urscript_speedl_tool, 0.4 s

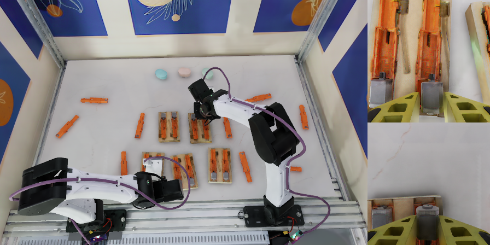R 76 909 587, -1 90 44, 100 1 2, 19. L -111 919 300, 1 84 54, 100 -3 2, 19. Camera 954, -1 86 51, 100 2 0

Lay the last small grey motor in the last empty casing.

speedl(in_tool([0.000, 0.000, 0.000, 0.00, 0.00, 0.00]), a=5) # right
rq_move(242) # right
speedl(in_tool([0.000, 0.002, 0.000, -0.01, 0.01, -0.01]), a=5) # left
rq_move(237) # left
